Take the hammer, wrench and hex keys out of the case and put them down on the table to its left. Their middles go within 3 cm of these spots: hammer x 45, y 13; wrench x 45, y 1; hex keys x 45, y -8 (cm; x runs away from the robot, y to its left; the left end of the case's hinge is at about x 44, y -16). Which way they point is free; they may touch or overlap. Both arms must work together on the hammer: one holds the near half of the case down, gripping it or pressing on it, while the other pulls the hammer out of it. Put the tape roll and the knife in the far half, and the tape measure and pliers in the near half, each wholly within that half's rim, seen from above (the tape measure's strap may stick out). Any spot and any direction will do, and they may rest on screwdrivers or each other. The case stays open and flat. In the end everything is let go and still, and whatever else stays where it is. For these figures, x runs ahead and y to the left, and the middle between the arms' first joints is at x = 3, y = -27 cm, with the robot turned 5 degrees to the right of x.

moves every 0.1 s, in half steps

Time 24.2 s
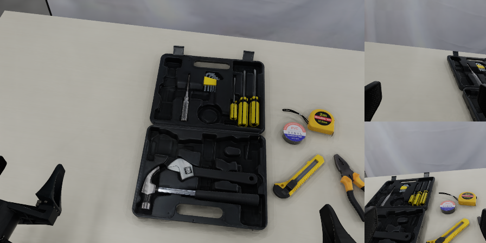C558 R566625291488516598597523509099 L440631311521518596597489480100

R498498502498498498470 L500496502496500503460
R495498505493496495470 L500492502493502507460
R489496510484492490485 L503480508484504515460
R484492517477490485500 L504466514479504522477
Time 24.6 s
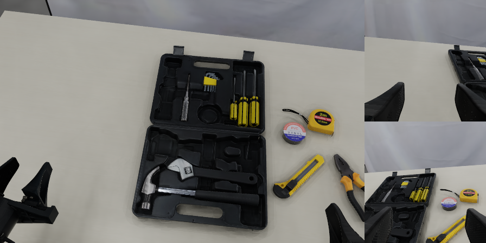C558 R565625291486522597597521510070 L440631311521525594598492480048

R481492523471486480500 L506458523474508528490
R480494528468484477500 L509456531471510533500
R483500533464482475500 L513462541469512533500
R485504535464482475500 L514466548469514533500
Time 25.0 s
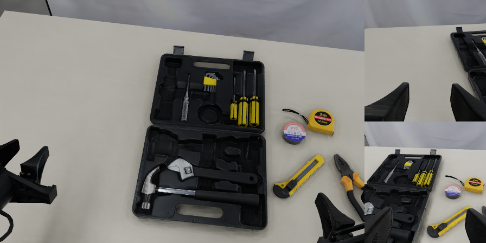C558 R561625296480541589598514515070 L441625316520545587597505475042

R492510538462482476500 L521474553469518531500
R500512540462484476500 L527480554468522529500
R513518544461488474500 L541488552470528527500
R522524547460490476500 L552494548472532525500
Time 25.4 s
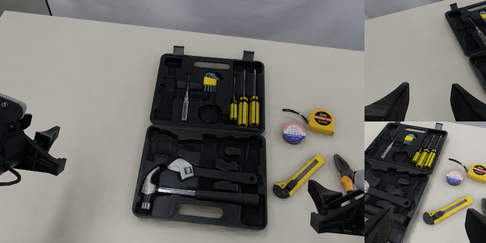C558 R560627302480562576597505522070 L446622325521564574591516461042

R534530547458494476500 L564500542475536522500
R542534548456498479500 L573502537477538520500
R552538546457500483500 L580506530479540520500
R562542545457502483500 L585510523479540520500
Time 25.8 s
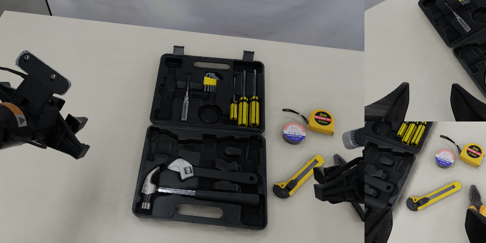C558 R567633310486581557597500523070 L457624331526576559578520440042

R567548540457502485500 L588514516481540517500
R569550536457500485500 L589518512482540517500
R552536522470498489500 L564510506490528512500
R552538518468498491500 L565514502489528510500
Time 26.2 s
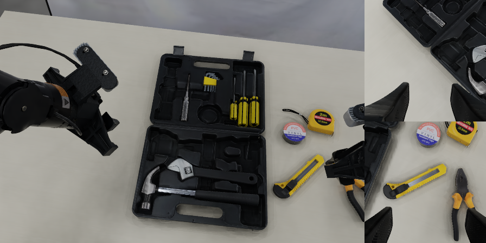C558 R576641316492592538598499522070 L470627332529584545562520424042

R555544517466498491500 L573516500488530512500
R549538514470498493500 L561514500489526510500
R551542512470496493500 L564518496489528510500
R553548512466496491500 L572522492488532512500
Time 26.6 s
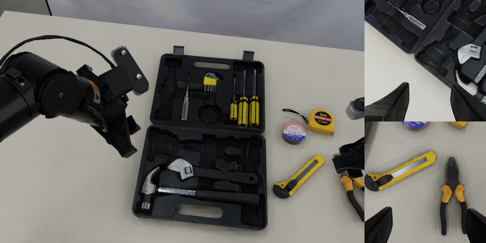C558 R583648319495597522597500523070 L480631332529589535548518414042

R546542509470496493500 L564518492489528510500
R541542505471496495500 L565524488490528512500
R537540504473494494500 L570528485490530512500
R531534503477494496500 L563524488490528512500
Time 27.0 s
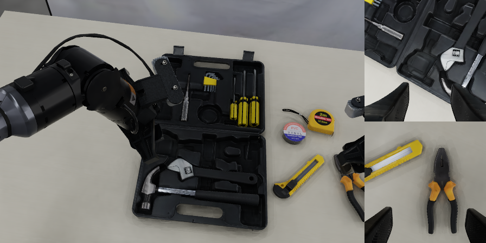C558 R589655321497600507597501525070 L490636330528593524532515406042

R524526500481496497500 L563530486490530512500
R520520499486496498500 L568536481488532512500
R516514499489496498500 L560532482490528512500
R512510498493498497500 L560538480488528512500
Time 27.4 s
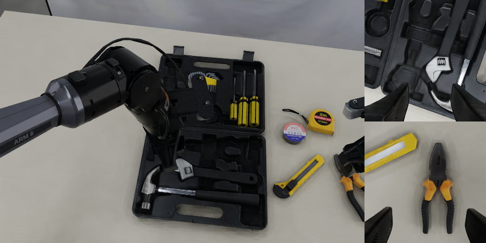C558 R590658321498600500596502527070 L500642328524596514515511402042

R510504496 L558542483488528514500
R508502499 L554542483488526512500
R508502499 L544540487488522512500
R508502499 L535534490489518510500
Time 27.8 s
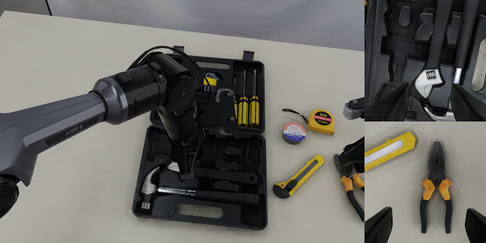C558 R591658321499600500596501527070 L507650326518598505501505400042

R506502497 L527528494491514508500
R504500497 L523524492493512505500
L519518493495510505500
L517512495494508503500
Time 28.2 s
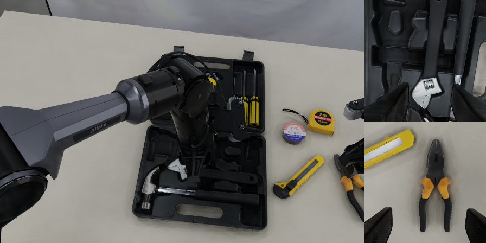C558 R591658321499600499596501527070 L510654325514599501495502400042

L514510496494508503500
L512512498494506503500
L512514498494506503500
L512514498494506503500
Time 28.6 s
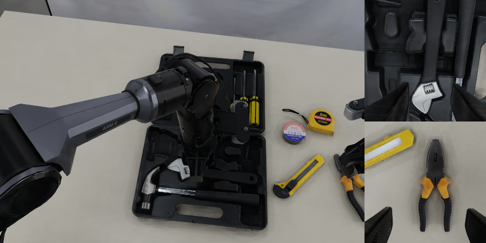C558 R591658321499600499596501527070 L512657326512599499492500400042

L510508496496506501500
L507502495
L507498495
L507498495
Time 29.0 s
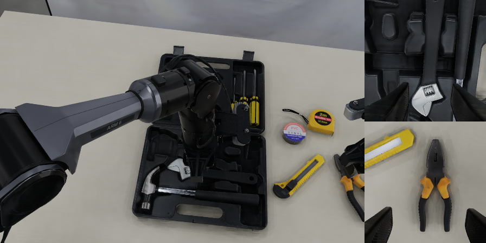C558 R591658321499600499596501527070 L512658326512599498490499400042

L506498497
L506498497
L506498497
L504498497
hold
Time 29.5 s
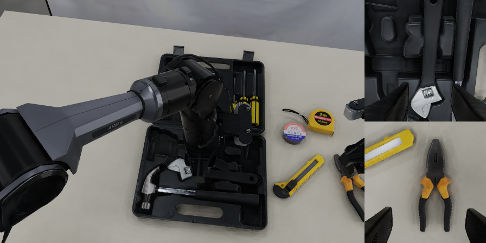C558 R591658321499600499596501527070 L513657325512599497490498401042

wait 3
R504514499500498500500 L504514499502500500500
R508526501 L508526501504500497500
R512554500500494500500 L512548498505500495500
R516576497500492500500 L514564500505500493500
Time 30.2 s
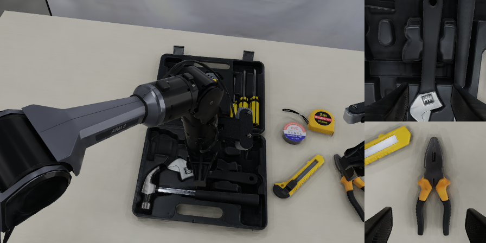C558 R593663321499600498596502528070 L514661325513599498489500401042

R512564498500494500500 L510554500505500495500
R508564499 L504552499500500500500
R504568501 L500554500497500505500
R502562502 L496552499497498505500
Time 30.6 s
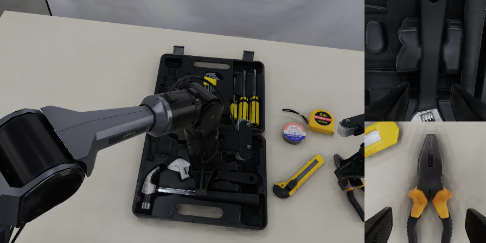C558 R594674320499600497596502529070 L515670324513599498489499401042

R500550500 L496544499497498505500
R500528500502498500491 L498526500498498502492
R500514500502498500491 L498514500500500500492
R500506498502498500495 L500506500
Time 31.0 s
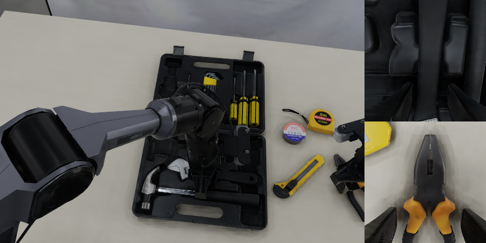C558 R594678321499600497596502529062 L514674324511599496489497401035

R500506498
R499506496
R500504498 L498504500
R500502498500498500491 L498502500500498500493
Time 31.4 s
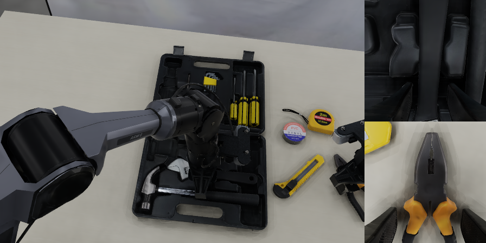C558 R594679320499600498595502530059 L514674324511599496489498401033

R500500500500500500491 L498500500500498500493
R500500500500500500495
hold
hold
hold
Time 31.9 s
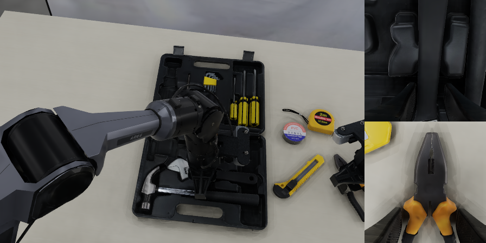C558 R594679320499600498595502530052 L514675324511599496489498401029

R500500500500500500460 L500498502500500500471
R500500500500500500460 L500498500500500500471
R500500500500500500460 L500498498500500500480
R500500500500500500460 L500500498500500500480
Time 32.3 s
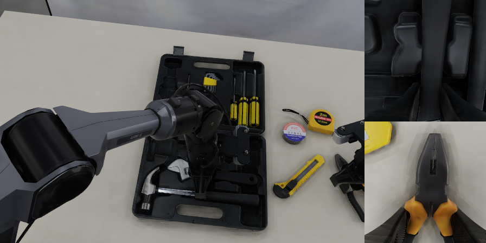C558 R594679320499600498595502530042 L514675324511599497489498401020

R500500500500500500460 L500500498500500500480
R500492502 L502496502
R501484504504500499490 L507492503502500498490
R504464510510500498490 L511484508503500495490
R505442517515500495490 L519478515505500493490
R505428519519500495490 L525468518509500491490
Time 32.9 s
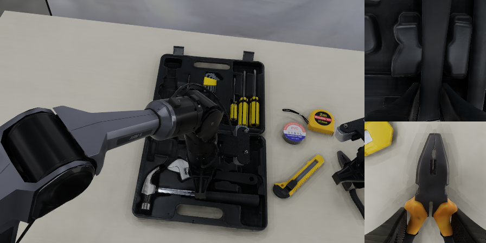C558 R595675321500600502595499530042 L514675324511599497489498401020

R503426520519500495490 L532462523510500488490
R502446512514500496490 L530464524510500488490
R501460506508500499490 L530452524512500486490
R501470504 L530442524514500484490
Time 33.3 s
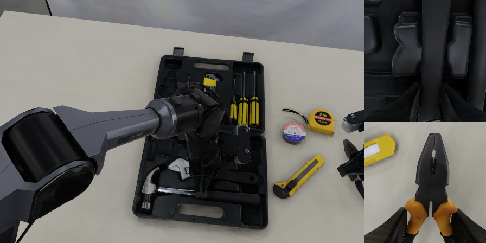C558 R595668323502600509595496530042 L515674325511599496489498401020

R500472502506500499490 L530436524514500484490
R501474506506500499490 L530438522514500484490
R501478506 L530434522516500483490
R499482504 L530430522515500481490
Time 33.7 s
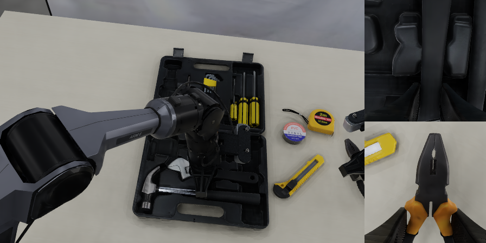C558 R595667323502600509595496530042 L515673325512599497489498401020

R499482504 L530424522515500481490
R499482504 L528424524515502481490
R499484504 L521446517512500486490
R499486504 L514466510509500491490
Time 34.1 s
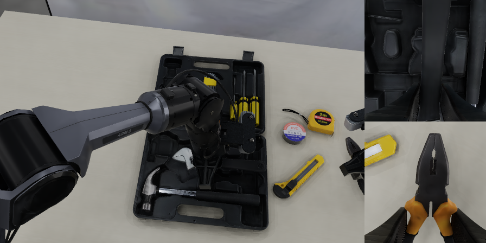C558 R595666323502599510595495530042 L517664327518598503489505401020

R499492504 L512474510507500493490
R499494504 L511480508505500493490
R501496504 L509484509505500493490
R501496504 L509484509505500493490
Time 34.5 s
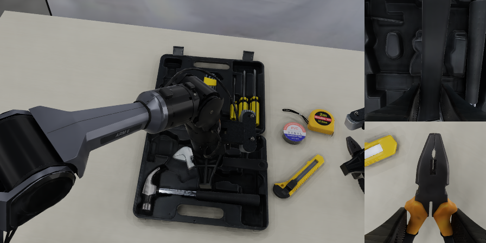C558 R595665323502599510595495530042 L518663327519598503489505401020

L509484509505500495490
L509484509505502495490
L508488509503500495490
L507490507
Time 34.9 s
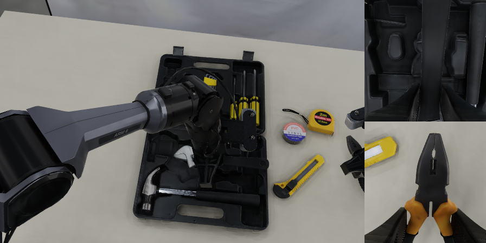C558 R595665324502599511595495530042 L518663327520598504490506401020

L505492505
L505494505
L503496504
hold
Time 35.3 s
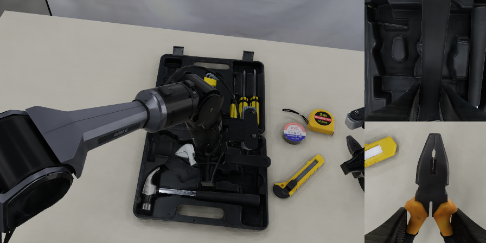C558 R595665324502599511595495530042 L519662328521598505490507401020

hold
hold
R488498502500496498490 L486494504500496500490
R478496504500490498490 L471490511498492500490
R459492507500482498490 L446486519498482502490
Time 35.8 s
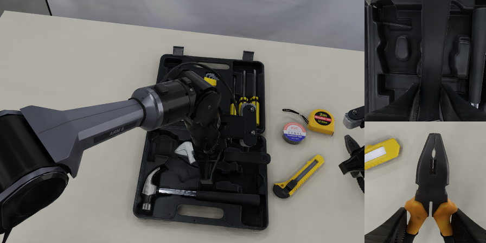C558 R594665324502599511594494532042 L518660329523597506492508401020

R445490509498476498490 L423490525494476503490
R447490509498476498490 L421494523493474505490
R445492509498474498490 L415500526493472505490
R442496507498474498490 L412506522493470505490
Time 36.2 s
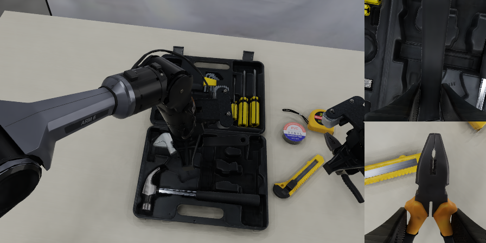C558 R585663325501599510590495544042 L508657334522597508504507400020

R438496508498472498490 L406508523491470506490
R453498508498478498490 L428510516493478505490
R451500508498478498490 L430508517495478505490
R446502507498476498490 L424510518493474505490
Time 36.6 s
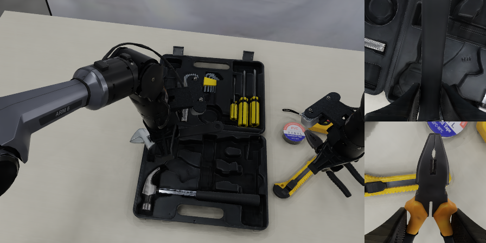C558 R577662327500599510583494555042 L496656338520598509517505402020

R438506508498472498490 L414510520493470505490
R452508504496478499490 L428510516493476505490
R452510504496478499490 L428510516493476505490
R448512504496476499490 L422510519493476505490
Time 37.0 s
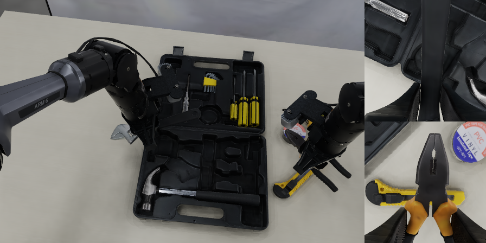C558 R568661329500599511575493566042 L485656342518598510531504405020

R438512506494472499490 L412510518491472506490
R452512504496478499490 L425512512493478505490
R450512504496478499490 L425512510491478506490
R446512505494476499490 L421512513491476506490
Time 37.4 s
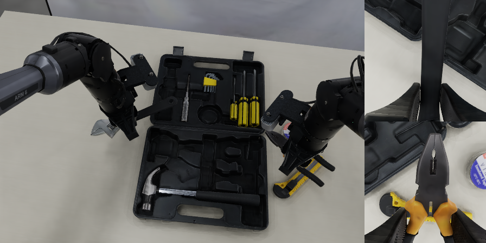C558 R559661330499599510565493576042 L474656347517598511544502410020

R438512506494474499490 L411510516491472506490
R452512504496480499490 L429510509491478506490
R450512502496478499490 L429510509491478506490
R446512503494476499490 L421510513491476506490
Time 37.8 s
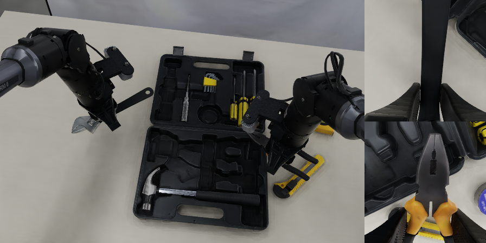C558 R550661332499600509553493585042 L461656351514598511557501418020

R438512506494474499490 L414508518491472506490
R450512502494480499490 L430508515491478506490
R448512502494478499490 L432514515490476504490
R442514503494476499490 L424518516488474504490
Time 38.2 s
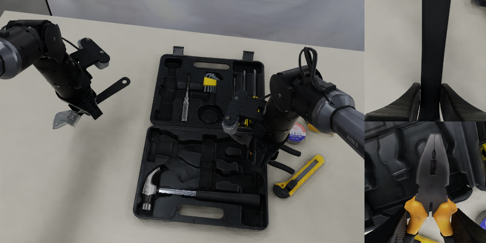C558 R541661334498600508541494591042 L450656356512599511568500426020

R434512505496472499490 L416520518488470504490
R451512500496480499490 L437518510488478504490
R445514501494478499490 L456544503490486504490
R438514504494474499490 L469568499490492504490
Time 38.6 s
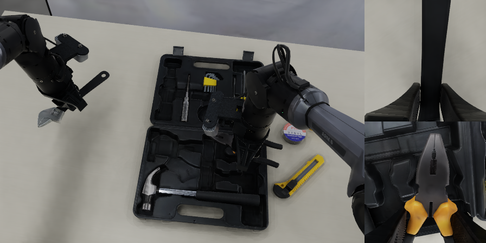C558 R532662335498600507528494596042 L441658359510599511576499435020

R438514504494472499490 L477576496492494503490
R451524500494480499490 L483578493492496503490
R467530495491486497490 L488570490494498503490
R481534495491492497490 L492560489
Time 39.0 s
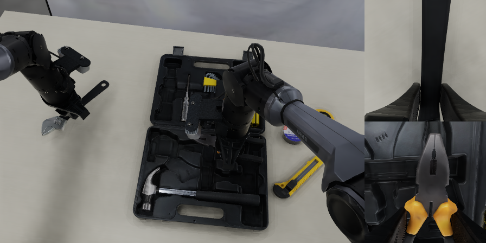C558 R524664336498600505516495599042 L439668360509599510577499437020

R485532494491494497490 L492552487
R487528496491496497490 L494546487494502501490
R489526494493496497490 L494540487494502501490
R493528493494498499490 L496538486492500501490
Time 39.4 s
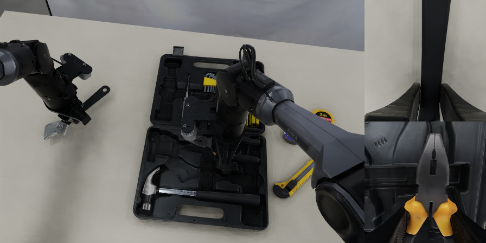C558 R523666337499600503514497599042 L439673360509599511577500436020

R494530491 L496536486492498501490
R497532492 L495536485492498501490
R497534492 L495536485494500501490
R498532490 L495532485494500499490
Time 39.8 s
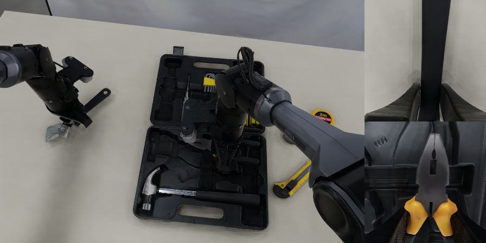C558 R523667336499600502514498599042 L439675360509599511577500436020

R497528492 L497526484494500499490
R497524492 L497522484492500499490
R497522492 L495520483492500501490
R497520492 L495518483492500501490
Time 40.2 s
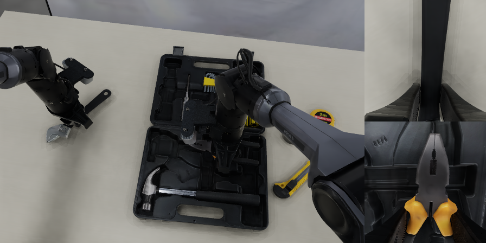C558 R523668336499600502514498599042 L439676360509599511577500436020

R497520492 L495518483492500501490
R497516494 L495514485494500501490
R497510496 L496510488
L499506494
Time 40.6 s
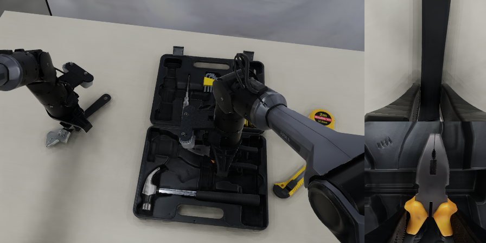C558 R522671334499600499513501599042 L438678358509599508577498436020

R501498504
R503498504
R503498504
R503498504
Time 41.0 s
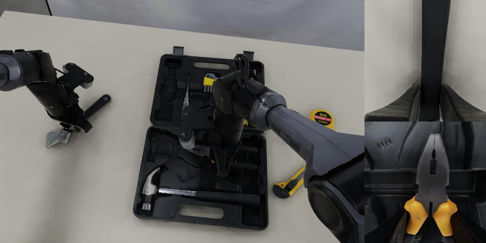C558 R522671334499600500513501599042 L438678358509599508577498436020

R501496504
R503496504
R503496504
R500498502
R500498502
R500498502500500500518 L500498500500500500518
R500498502500500500518 L498498500500500500518
R500498502500500500515 L500500500500500500514
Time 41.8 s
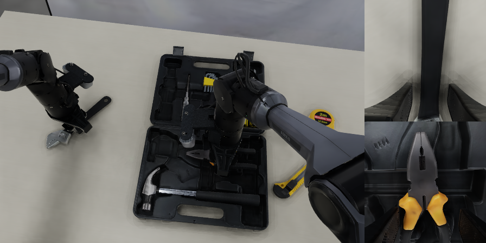C558 R522671335499600500514500599058 L438678358509599508577498436036

hold
R499500494
R499500494
R499502494
R498486498502500500500 L498484502504500499500
R496472501504500501500 L499470504506500499500
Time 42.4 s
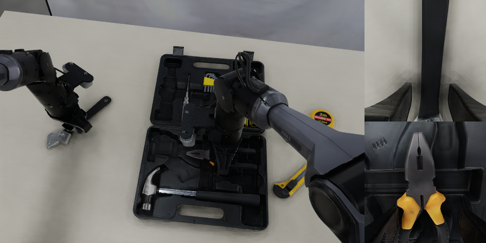C558 R522670336499600501514499599059 L438677358509599509577499436037

R497446494513502506460 L500438510514500500500
R496424486518502511460 L500414512520500499500
R501442457521510517460 L512410502520504497485
R506470434522518523475 L525420490515508495485
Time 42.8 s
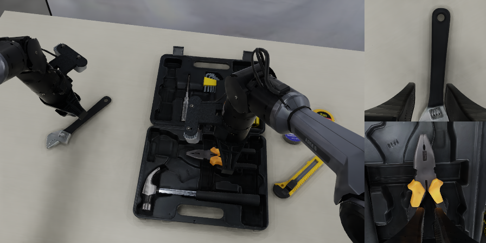C558 R523660332493599511517490598005 L438664362510597521577506436027

R504494437515518520491 L526446486508508497493
R502500439513518520500 L546472470499516496500
R502500439515518520500 L564490457493522493500
R503500433516520522500 L579500447489528494500
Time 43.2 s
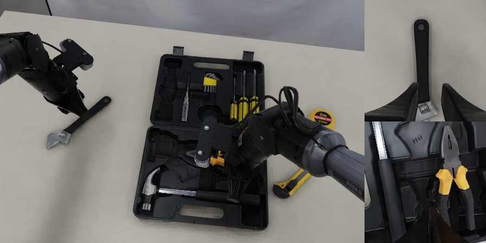C558 R525659321485597521528484595000 L445659358513597521570506429023

R501500453511514516500 L558502458491520493500
R501500455511514516500 L558500458491520493500
R504500449513516518500 L566500455491522493500
R506502438515518520500 L575500447491526493500
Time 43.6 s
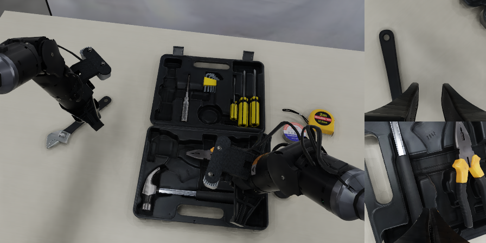C558 R527658312478593529537480591000 L455659352518597516561502421023

R503502455510514515500 L558500458491520493500
R501512467508512513500 L558500458491520493500
R499522472508510511500 L565500453491524493500
R503532467508510511500 L575500447489528494500
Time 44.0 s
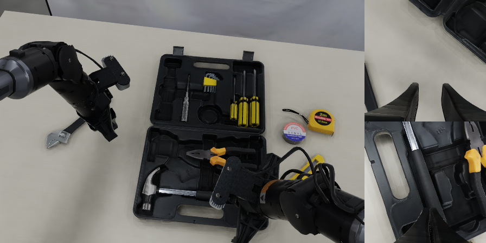C558 R527660307475590535543478588000 L463659347522597511552498415023

R500524476506508509500 L558500456491520493500
R500520488503504506500 L558500456491520493500
R497520496 L563500453491524493500
R499524496 L574500445489528494500
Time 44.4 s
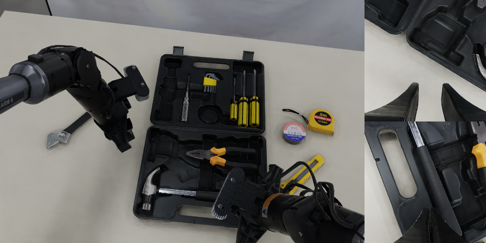C558 R527663304472588538547478585000 L475658339526597504538494408023

R501524494 L556500457489520496500
R501520494 L558500460489520496500
R501514494 L566502459491524493500
R501512494 L576502453489528494500
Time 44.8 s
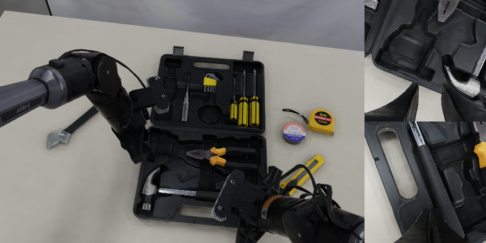C558 R527665304472588538547478585000 L484658333528596497526489404023

R501512494 L559502462491520493500
R501512494 L558500460491520493500
R501510496 L566500457489522494500
R502506498 L577500451489528494500
